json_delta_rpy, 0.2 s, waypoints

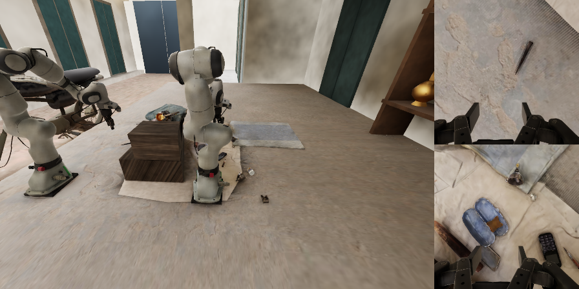R 435 -501 221, 25 -2 -97, -73 -66 -18, 58. L 440 346 177, 14 10 -99, -64 -75 -16, 65. Camera -814 -565 745, 87 5 -49, 5 -100 0

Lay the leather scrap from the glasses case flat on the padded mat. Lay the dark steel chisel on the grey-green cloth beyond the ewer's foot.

{"right": {"position": {"x": 20.3, "y": 4.1, "z": -19.7}, "rotation": {"roll": 2.3, "pitch": 1.8, "yaw": -7.3}, "grip": 0.65}, "left": {"position": {"x": 20.1, "y": -23.7, "z": -28.9}, "rotation": {"roll": 1.8, "pitch": 3.4, "yaw": -6.5}}}
